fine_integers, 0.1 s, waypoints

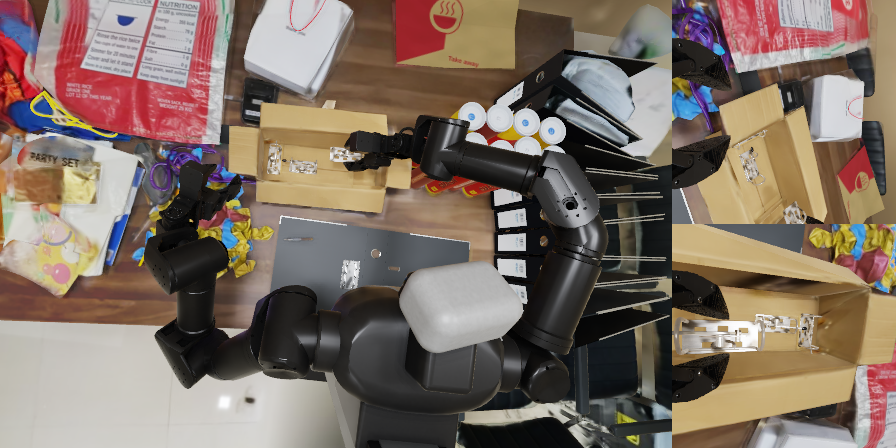R 447 131 169, 7 48 -87, 98 11 14, 42. L 321 445 242, 68 -18 -71, -26 -97 0, 55. Camera 150 249 1158, 9 -12 -99, 15 -98 13
44681,13149,16877,-18342,-21199,-6215,4189,32121,44484,24168,27901,-3619,11587,5473

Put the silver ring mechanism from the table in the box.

44706,12885,12216,-18402,-21192,-6179,0,32142,44484,24166,27909,-3639,11580,5530
